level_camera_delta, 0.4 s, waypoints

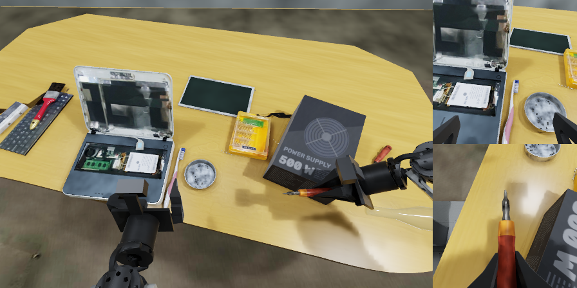R 240 508 162, -71 70 -2, -3 0 100, 15. L -125 475 164, 1 39 92, 100 -4 0, 89. Camera 627, 1 87 49, 100 -2 0

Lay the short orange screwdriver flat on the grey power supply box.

R530479546501481499485
